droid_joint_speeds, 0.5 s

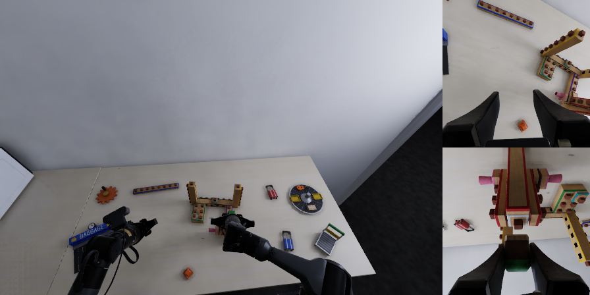R joints 58 92 -70 -37 61 -102, 284 -65 210, 60 -5 -80, 9 100 0, 29. L joints -9 55 -55 1 64 -36, 226 268 271, 54 -6 -84, 36 -88 29, 45. Camera -40 7 971, 69 -4 -72, -3 -100 2

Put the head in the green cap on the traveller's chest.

[0.00, 0.00, 0.02, -0.01, -0.02, 0.01, 0.83, 0.00, 0.00, 0.00, 0.00, 0.00, 0.00, 0.55]
